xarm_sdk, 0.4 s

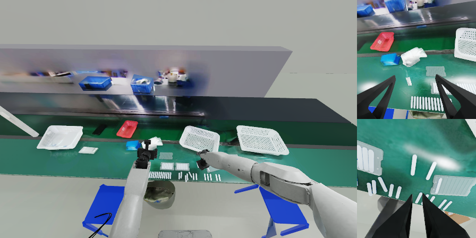R 545 -140 61, 0 -1 -100, 30 -95 1, 21. L 604 280 250, 79 7 -61, -1 -99 -12, 90. Base. Camera 157 59 1012, 71 0 -70, 0 -100 0
right.set_servo_cartesian([545.0, -140.3, 61.5, 179.6, 0.0, 17.7])
right.set_gripper_position(203)
left.set_servo_cartesian([604.5, 279.8, 249.9, -168.6, -51.8, -9.6])
left.set_gripper_position(846)
base.move(0.0, 0.0, 0.0)

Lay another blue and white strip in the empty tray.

right.set_servo_cartesian([534.5, -100.5, 63.5, 179.1, 0.1, 20.5])
right.set_gripper_position(212)
left.set_servo_cartesian([604.5, 279.9, 249.9, -168.6, -51.9, -9.6])
left.set_gripper_position(844)
base.move(-0.1, 0.0, 0.0)
